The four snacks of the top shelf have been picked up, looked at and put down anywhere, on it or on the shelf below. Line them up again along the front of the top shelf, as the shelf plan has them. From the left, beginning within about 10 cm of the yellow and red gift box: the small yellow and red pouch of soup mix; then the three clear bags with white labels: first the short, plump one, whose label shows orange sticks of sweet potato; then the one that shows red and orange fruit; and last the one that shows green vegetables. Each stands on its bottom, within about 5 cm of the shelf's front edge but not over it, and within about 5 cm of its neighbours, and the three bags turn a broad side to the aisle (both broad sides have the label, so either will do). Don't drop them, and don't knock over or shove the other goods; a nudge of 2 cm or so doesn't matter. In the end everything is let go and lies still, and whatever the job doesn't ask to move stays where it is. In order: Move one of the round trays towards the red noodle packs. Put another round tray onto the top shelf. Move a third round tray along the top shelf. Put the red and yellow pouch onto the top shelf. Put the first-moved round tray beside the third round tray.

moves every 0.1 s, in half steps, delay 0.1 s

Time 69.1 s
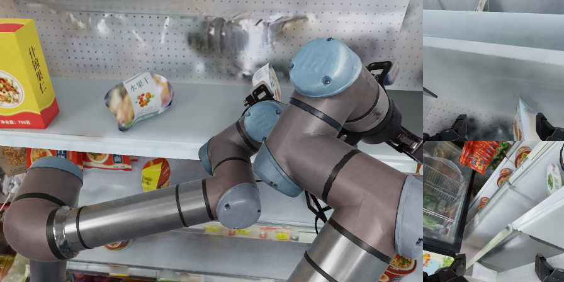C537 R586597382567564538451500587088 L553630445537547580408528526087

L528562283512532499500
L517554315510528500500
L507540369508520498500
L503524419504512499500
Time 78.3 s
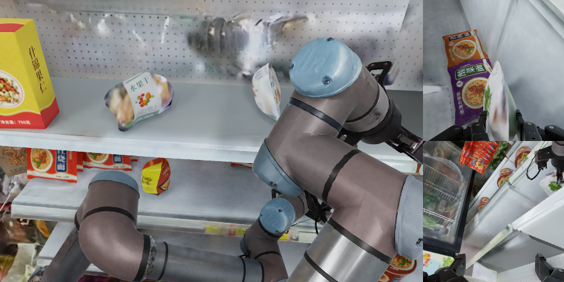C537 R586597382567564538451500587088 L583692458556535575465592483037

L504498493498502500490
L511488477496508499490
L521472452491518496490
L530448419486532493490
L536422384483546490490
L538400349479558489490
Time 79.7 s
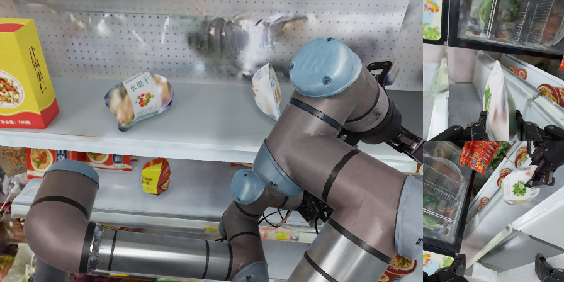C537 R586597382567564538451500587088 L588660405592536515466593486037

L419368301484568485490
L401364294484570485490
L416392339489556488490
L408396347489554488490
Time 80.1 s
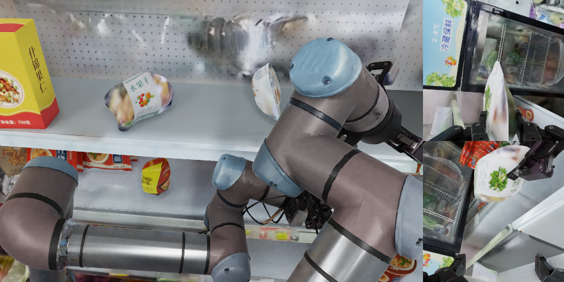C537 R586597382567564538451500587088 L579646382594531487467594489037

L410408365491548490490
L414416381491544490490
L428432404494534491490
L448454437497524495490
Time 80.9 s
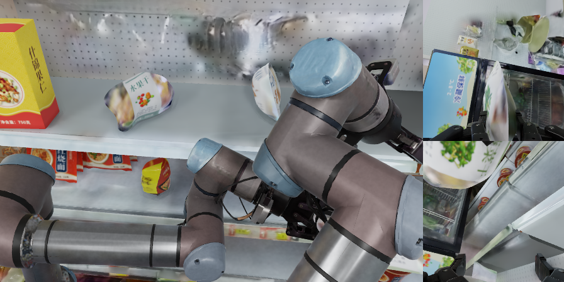C537 R586597382567564538451500587088 L565632363589525462470595493037

L495494497
L498496499
L498496499
hold
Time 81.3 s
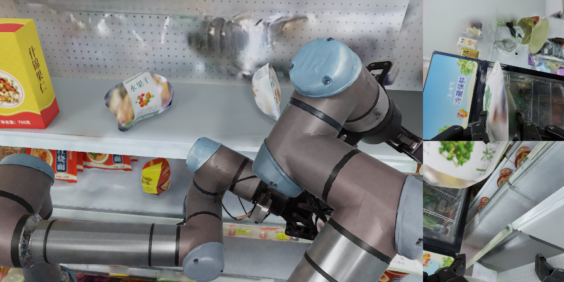C537 R586597382567564538451500587088 L565632362589525462470595493037

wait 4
L504498524502496500490
L507486589513492501490
L502470680525484500490
L490454782540478503490
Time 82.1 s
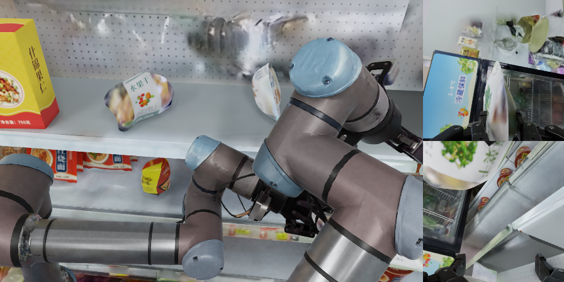C537 R586597382567564538451500587088 L565630368590526464471595495037

L486462748533480502490
L458452802540478505490
L462464727530484503490
L432456772534482506490
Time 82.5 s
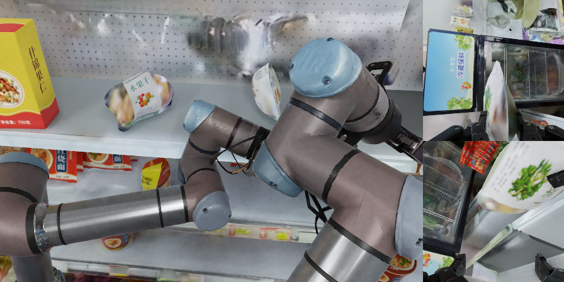C537 R586597382567564538451500587088 L563625401592531477470595507037

L443468705526486506490
L416462738531484507490
L401460738531484507490
L417470687524486507490
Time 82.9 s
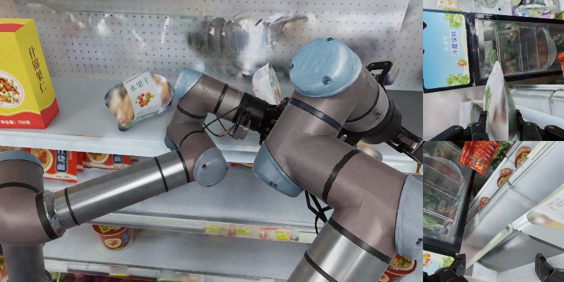C537 R586597382567564538451500587088 L554620429593536487467593517037

L426474654518490506490
L451484596511494503490
L469492559507496502490
L483496533
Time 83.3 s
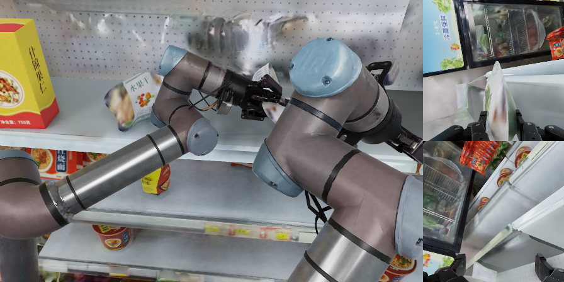C537 R586597382567564538451500587088 L546617446592538494464590523037

L492500516
L498502509
L499502504
L501502504
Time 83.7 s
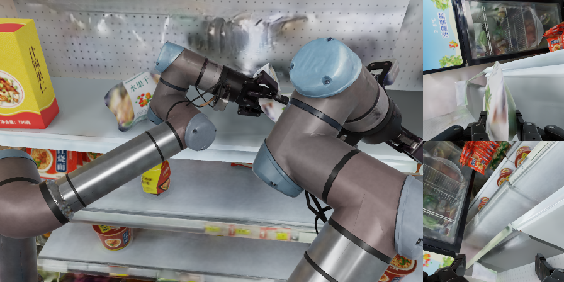C537 R586597382567564538451500587088 L545617447592539495463590523037

hold
hold
hold
hold
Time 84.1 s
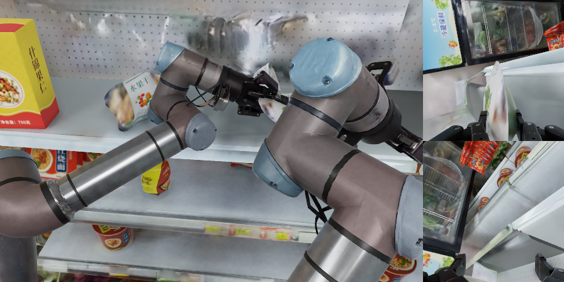C537 R586597382567564538451500587088 L545617448592539495463590523037

hold
L500500498502502500490
L500500498508504498490
L502500500518508498490
L502502500530512497490
L504504501542516496490
L504506501552520496490
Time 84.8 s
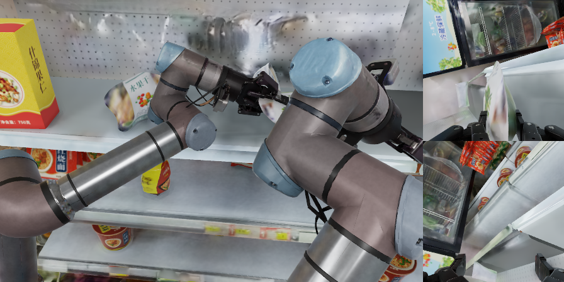C537 R586597382567564538451500587088 L545617448592538495465588532037

L506506501562524493490
L506506499570528493490
L506508499576530492490
L508508498581532493490
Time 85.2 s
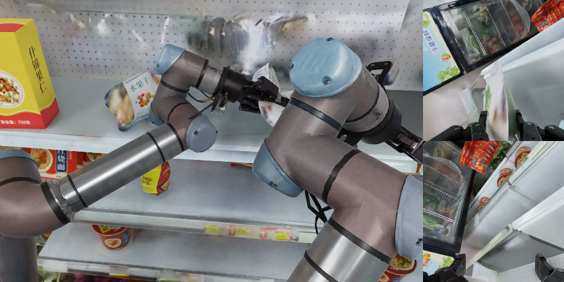C537 R586597382567564538451500587088 L546617448593537495473577558037

L508508500583532492490
L508508500583530492490
L508508500581530493490
L506508499576528492490
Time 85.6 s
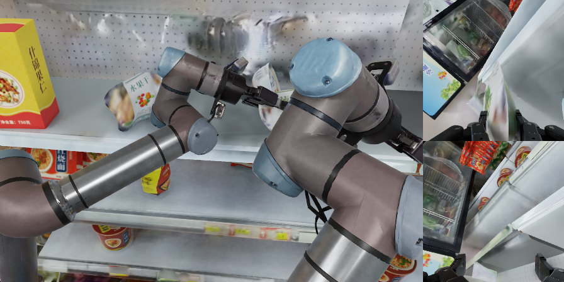C537 R586597382567564538451500587088 L547618448593535495484553583037

L506508499570524493490
L504506499560522494490
L504506499550518496490
L502504500536512497490
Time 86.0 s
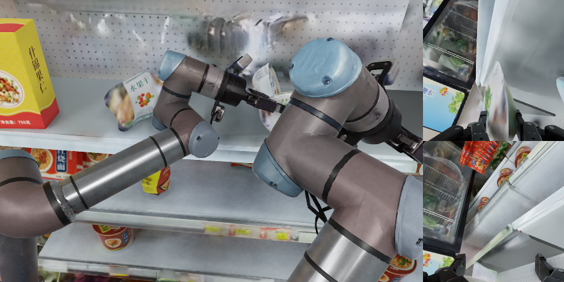C537 R586597382567564538451500587088 L547619448594534495495528596037

L502502500522508499490
L502502500512504499490
L502502500506502499490
hold
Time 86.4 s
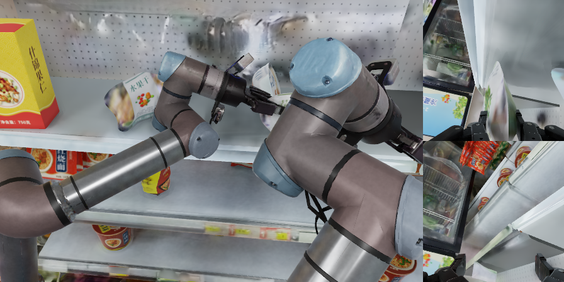C537 R586597382567564538451500587088 L547619448594534495498519598037

hold
hold
hold
hold
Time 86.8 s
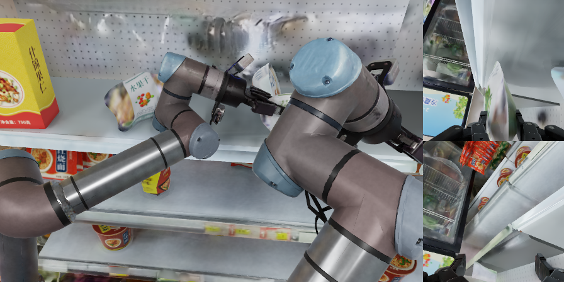C537 R586597382567564538451500587088 L547619448594533495498518598037

hold
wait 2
L500498500500500500540
L500498500500500500540
L500500500500500500540
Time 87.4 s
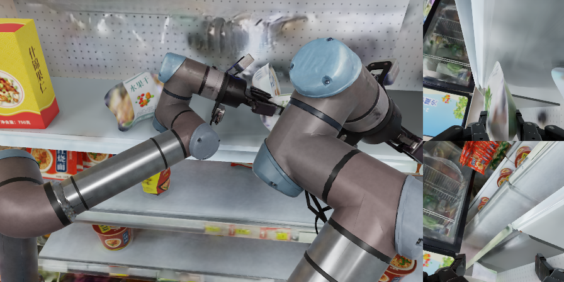C537 R586597382567564538451500587088 L548619448594534495498518598037

L500498500500500500540
L498498500500500500540
L498498500500500500530
L500500500500500500515
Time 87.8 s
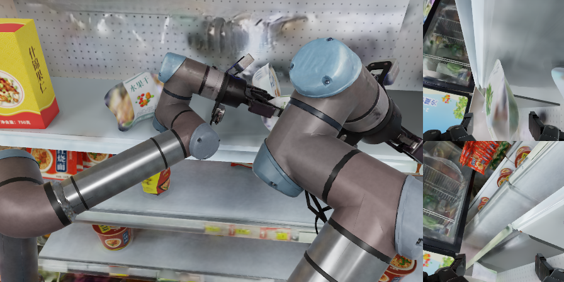C537 R586597382567564538451500587088 L548619448594534495498518598077

L500500500500500500511
L500500500500500500508
hold
hold
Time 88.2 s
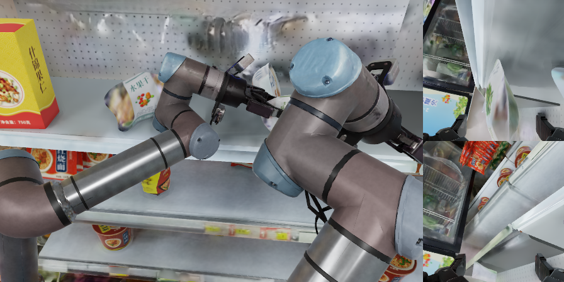C537 R586597382567564538451500587088 L548619448594534495498518598087

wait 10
L487494505500496502500
L451478520500484502500
L395456542499466504500
L324432563497444505500
L251416578497424505500
